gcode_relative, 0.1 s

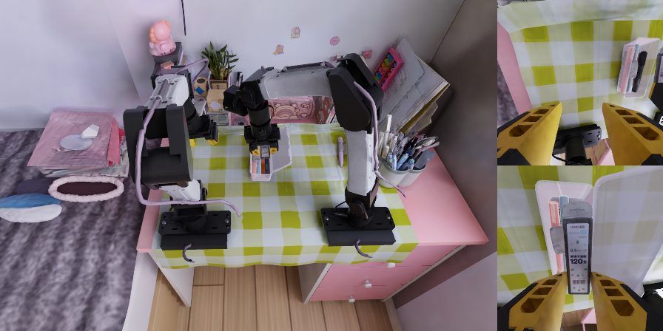R 204 23 94, 3 -15 -99, -2 -99 15, 29. L 210 213 135, 16 -19 -97, -5 -98 18, 54. Camera -382 90 743, 63 -2 -77, -3 -100 0

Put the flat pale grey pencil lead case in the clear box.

T1 G91 G1 X-0.4 Y-0.4 Z-1.9 A-0.4 B0.4 C-0.1 S0.0
T2 G91 G1 X0.0 Y0.0 Z0.0 A0.0 B0.0 C0.0 S53.4
